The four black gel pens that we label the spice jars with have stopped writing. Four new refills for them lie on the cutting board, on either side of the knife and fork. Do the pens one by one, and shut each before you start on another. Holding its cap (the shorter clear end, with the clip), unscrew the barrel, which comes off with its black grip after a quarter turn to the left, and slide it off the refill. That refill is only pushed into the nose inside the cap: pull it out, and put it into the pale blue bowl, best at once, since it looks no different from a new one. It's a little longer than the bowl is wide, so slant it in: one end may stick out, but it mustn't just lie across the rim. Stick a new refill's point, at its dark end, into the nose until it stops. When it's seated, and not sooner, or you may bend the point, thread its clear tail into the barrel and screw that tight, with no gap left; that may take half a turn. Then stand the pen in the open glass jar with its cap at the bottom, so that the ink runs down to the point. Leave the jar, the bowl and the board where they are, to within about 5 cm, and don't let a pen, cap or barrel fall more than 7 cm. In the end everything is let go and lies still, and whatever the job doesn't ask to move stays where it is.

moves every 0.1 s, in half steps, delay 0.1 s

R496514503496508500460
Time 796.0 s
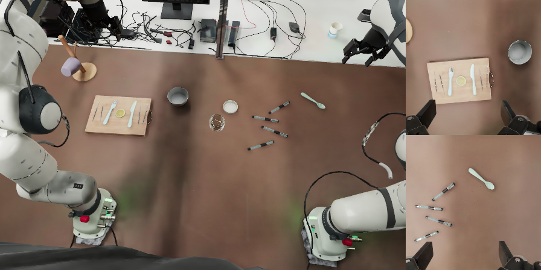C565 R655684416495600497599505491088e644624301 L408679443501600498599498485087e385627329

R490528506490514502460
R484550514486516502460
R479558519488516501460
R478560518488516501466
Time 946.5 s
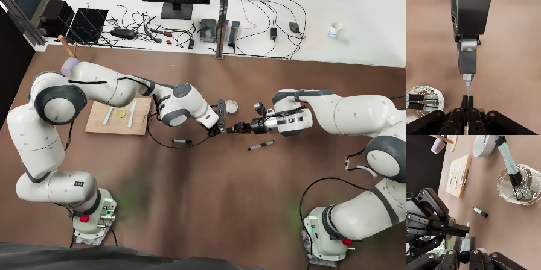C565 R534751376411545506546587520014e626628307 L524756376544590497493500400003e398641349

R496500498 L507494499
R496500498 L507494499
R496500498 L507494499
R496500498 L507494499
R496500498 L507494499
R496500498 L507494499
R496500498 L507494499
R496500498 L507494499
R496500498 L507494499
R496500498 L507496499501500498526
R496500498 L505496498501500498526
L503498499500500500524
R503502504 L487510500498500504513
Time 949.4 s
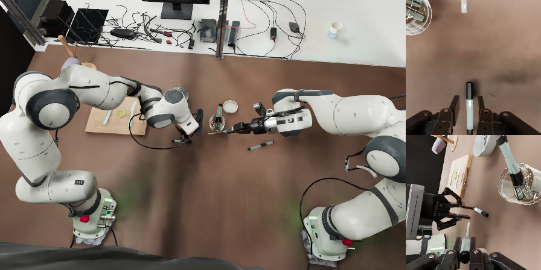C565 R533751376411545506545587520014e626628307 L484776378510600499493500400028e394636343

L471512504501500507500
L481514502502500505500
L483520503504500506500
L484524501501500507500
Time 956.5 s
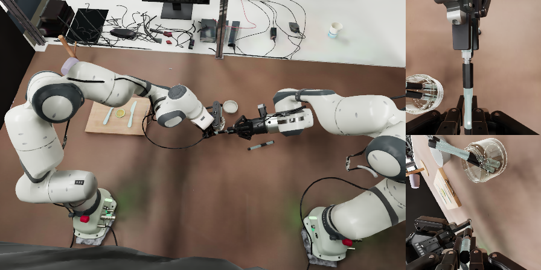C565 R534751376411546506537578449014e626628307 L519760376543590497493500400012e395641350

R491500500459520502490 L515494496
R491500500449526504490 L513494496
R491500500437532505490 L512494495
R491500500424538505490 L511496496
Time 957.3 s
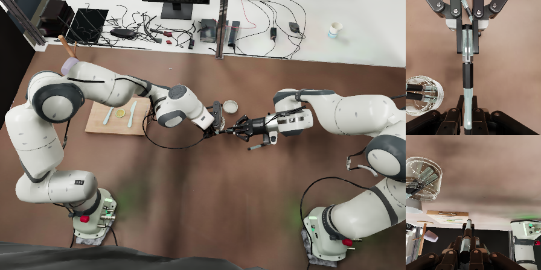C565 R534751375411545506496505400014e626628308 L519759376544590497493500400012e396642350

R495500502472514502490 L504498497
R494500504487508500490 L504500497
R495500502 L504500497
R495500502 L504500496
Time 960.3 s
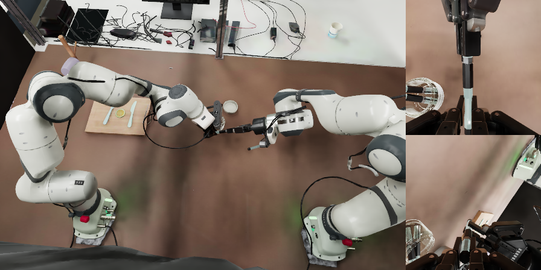C565 R534751376411546506457423454014e627628308 L520759376544590497493500400012e396642350

R490502502453524504490 L505498498
R493502501458520504490 L505498498
R492500503459520502490 L505498498
R492500503459520502490 L503498499
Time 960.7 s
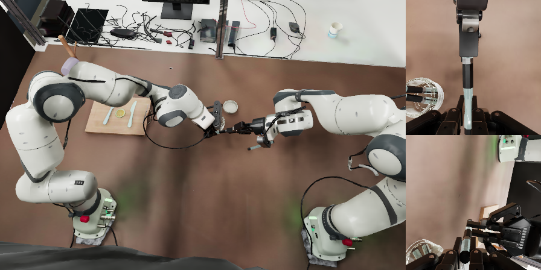C565 R534751376411545506454412491014e627628308 L520759376544590497493500400012e396642350

R492500503463518502490 L501500498
R495500502467518504490 L501500498
R495500502474514503490 L501500498
R496500503481510502490 L500500500
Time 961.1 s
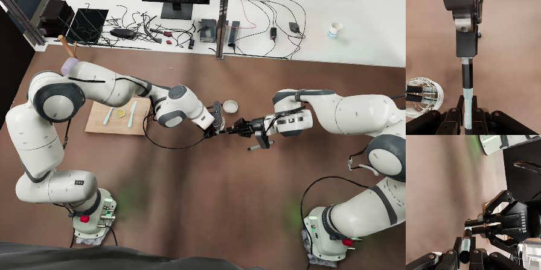C565 R534751376411546506456412520014e627628308 L520759376545589497493500400012e396642350

R496500503490506502490
R496502503
R496502503
R496502503
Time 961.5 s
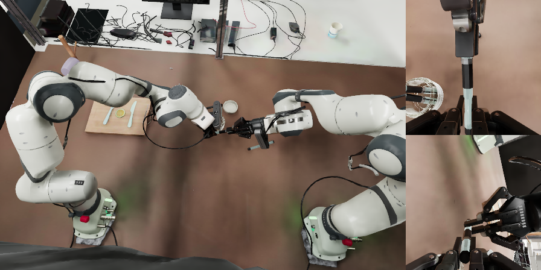C565 R534751376411545506458413527014e627628308 L520760376545589497493500400012e396642350

R496502503
R496502503
R496502503
R496502503
R496502503
R496502503
R496502503
R496502503
R496502503
hold
R496500503500500500519
R496500503500500500519
R496500503500500500519
R501504498500500500510 L489508504
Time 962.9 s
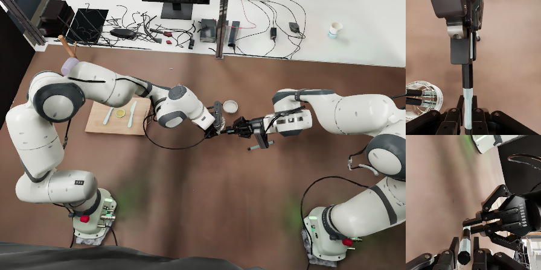C565 R533751376411545506458413527026e627628308 L521759375546589497492500400012e396642351

R519492498 L479510512500500504490
R535482497 L472510511500504504490
R547472495 L479502514501514516490
R548474493 L491496518503524526490
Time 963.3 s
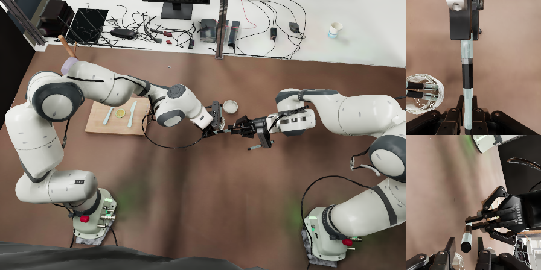C565 R537749376411545507458413527032e628627306 L517761377542591496490500401012e395642351

R546484494504494497500 L506486519505528531490
R547492496509492496500 L508488520504528529490
R542504496519486494500 L501496521506526528490
R538514496528480494500 L501494525507526526490
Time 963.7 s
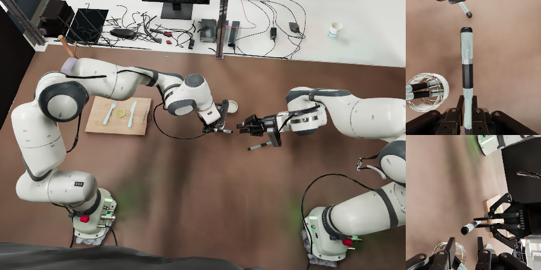C565 R547746376412547506455413520032e632625301 L517758381522597493470500405012e400645352

R534522499529476492500 L504490520511526528490
R535524502529476492500 L504490520511528528490
R535524502529476492500 L504492522512526526490
R535522502529476492500 L504492524512526526490
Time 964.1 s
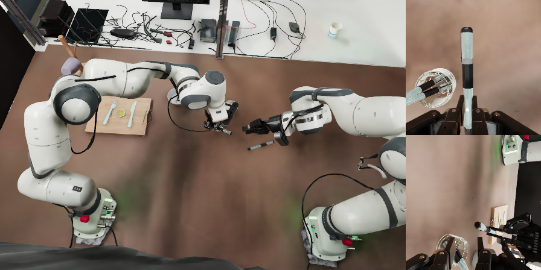C565 R554751376414552502448415493032e633625302 L517756385502600499451500413012e408649352

R535522502529476492500 L502490523514526525490
R535522502529474492500 L504488520517526524490
R535524502528474494500 L504490520518528522490
R535524502528474494500 L502492523518528522490
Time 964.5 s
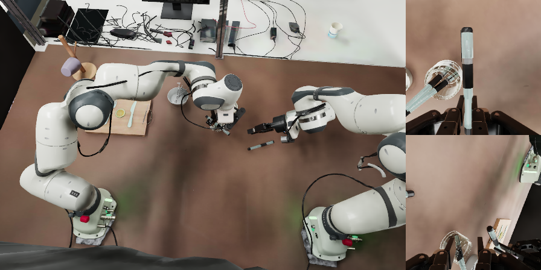C565 R561756376418557499447423465032e634626305 L517754389485598512435499424012e417652350

R535522502528474494500 L503490526519526521490
R533522501526472493500 L502490523519526521490
R535522502526472493500 L503488521521526520490
R537524503525472495500 L503488521522526518490
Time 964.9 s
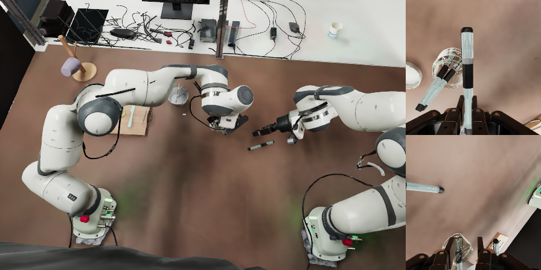C565 R568760376421561495454435440032e635627307 L518752394475592529421498439012e424654347

R537524503527472495500 L504490522523528516490
R535522502527472495500 L500490522523528516490
R535522502525472495500 L498488521526526515490
R535524502525472495500 L501486521525526512490
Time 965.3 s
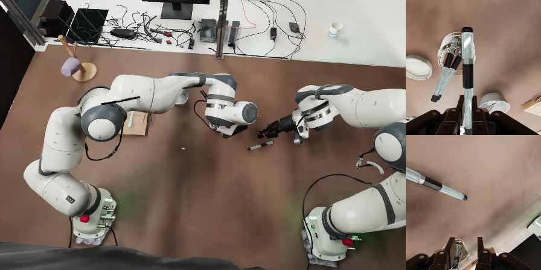C565 R575765377425566492466451420032e635628310 L519750399472582550411497455012e427654344

R534524504524470496500 L503488521526528511490
R535524502522470496500 L500488522527528509490
R537524503522470496500 L500490522527528509490e495476475
R537522503524468496500 L501488521528526507490
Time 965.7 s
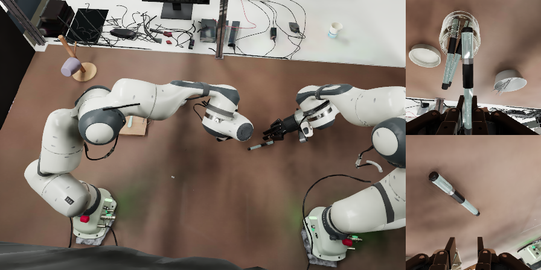C565 R582770377429570488484468407032e636629313 L520747404479569570403496474012e427651340

R536524500523468498500 L501486521529526505490
R537524503521470497500 L501488521530528504490
R533526501521470497500 L500490522528528503490
R529530501521468497500 L500490522529528501490
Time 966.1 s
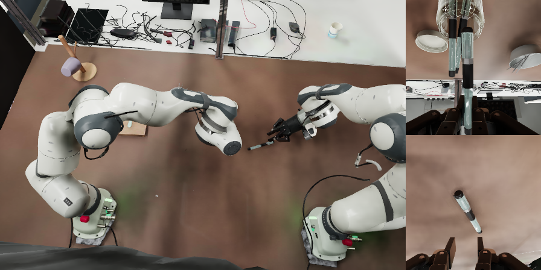C565 R589774377433573485504483401032e637631316 L521745408490554584401496491012e426648337

R520536501521466499500 L501498521524522501490
R514540503521466499500 L501510521519518498490
R508524502512482499500 L502528514510508498490
R503506499 L501542507
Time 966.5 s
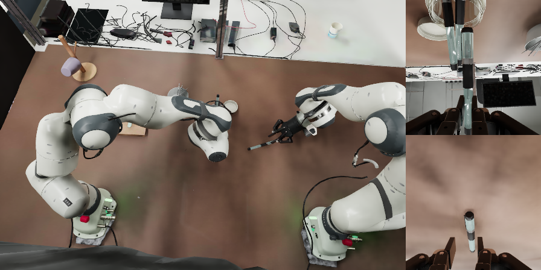C565 R593782378438576481529500404032e637634321 L522746412506538592400496508012e425647336

R500494500 L498548499
L498544499
L495524502
L495520502
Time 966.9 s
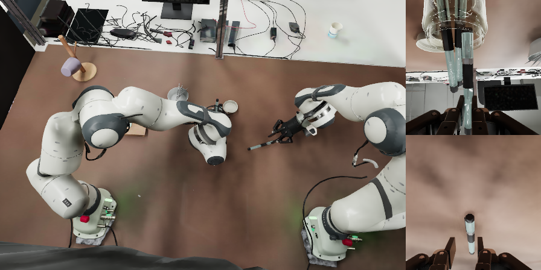C565 R593782378438577481529500404032e637634322 L522755412506538592400496508012e428651339

L496520500
L495530497
L494518499
L497508501
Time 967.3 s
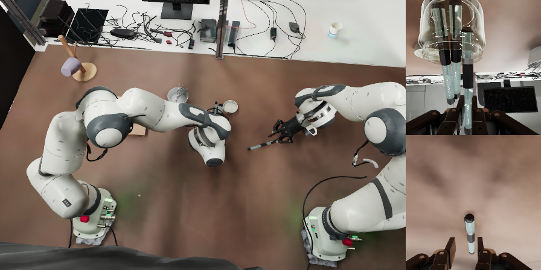C565 R593782378438577481529500404032e637634322 L521760412506538592400496508012e430653340

L497506501
L495516497
L494516499
L496514500
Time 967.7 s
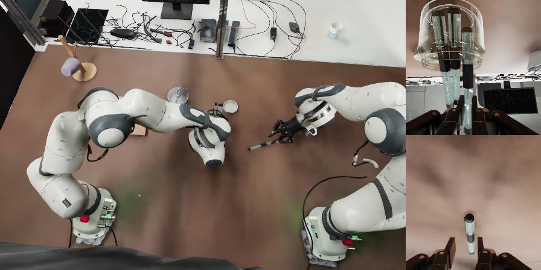C565 R593782378438577481529500404032e637634322 L521762411506538592400496508012e430655340

L496512500
L496508500
hold
hold
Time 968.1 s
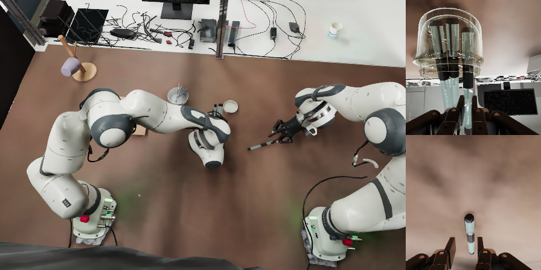C565 R593782378439577481529500404032e637634322 L520765411506538592400496508012e431656341

hold
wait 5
R497510496 L500500500499500502514
R495518493 L500500500499500502514
R493526492500498500500 L500500500500500500514
